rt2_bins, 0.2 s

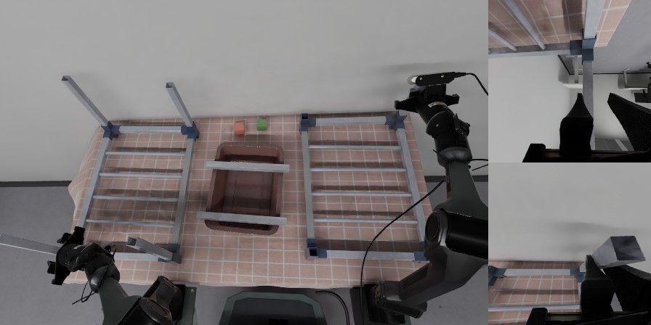R 530 -427 248, 85 -13 -51, -5 -98 17, 20. L 111 583 171, 16 85 -51, -98 18 0, 49. Camera 5 -2 941, 42 9 -90, 0 -100 -9

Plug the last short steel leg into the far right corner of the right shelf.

0 133 122 129 136 134 127 255 128 128 128 128 128 128 127
